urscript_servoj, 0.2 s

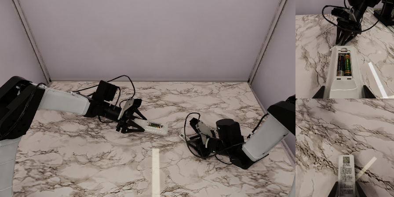R joints 29 108 26 48 -17 -10, 321 -174 19, 57 63 -53, 74 -67 -1, 22. L joints -33 121 75 1 57 39, 332 20 104, -13 -92 -38, -99 14 1, 51. Camera -170 -6 676, 75 1 -66, 1 -100 0
servoj([0.5005, 1.8784, 0.4488, 0.8403, -0.2929, -0.1807]) # right
rq_move(194) # right
servoj([-0.5824, 2.1183, 1.3096, 0.0118, 1.0008, 0.6841]) # left
rq_move(117) # left

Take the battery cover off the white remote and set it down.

servoj([0.5019, 1.8721, 0.4470, 0.8150, -0.2831, -0.1751]) # right
rq_move(147) # right
rq_move(230) # left
